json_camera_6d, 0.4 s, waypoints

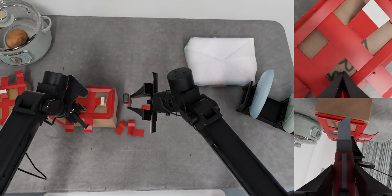R -48 14 661, -87 3 49, -4 99 -12, 28. L -231 41 744, 16 12 98, 72 66 -20, 0. Camera 880, 5 -32 -95
{"right": {"position": [-0.048, 0.014, 0.661], "rotation": [0.488, 0.125, 0.864, -0.037, 0.992, -0.123], "gripper": 0.028}, "left": {"position": [-0.231, 0.041, 0.744], "rotation": [0.671, -0.741, -0.017, 0.724, 0.661, -0.198], "gripper": 0.000}}

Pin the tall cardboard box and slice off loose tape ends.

{"right": {"position": [-0.048, 0.016, 0.658], "rotation": [0.485, 0.119, 0.866, -0.031, 0.992, -0.119], "gripper": 0.000}, "left": {"position": [-0.243, 0.064, 0.759], "rotation": [0.675, -0.731, 0.099, 0.732, 0.647, -0.215], "gripper": 0.000}}
